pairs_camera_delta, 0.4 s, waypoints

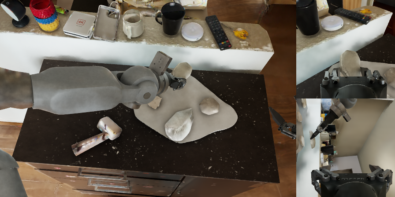R 365 10 703, -62 -77 13, 18 -31 -94, 101. L 106 -82 901, 44 -17 88, 78 55 -29, 56. Camera 862, 0 -45 -89

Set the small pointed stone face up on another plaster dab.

R: position x=+0 y=+0 z=-1 rotation rx=+0.1 ry=-0.1 rz=+0.2 grip=+1 | L: position x=-1 y=+15 z=+32 rotation rx=+0.1 ry=-0.5 rz=+0.0 grip=-41
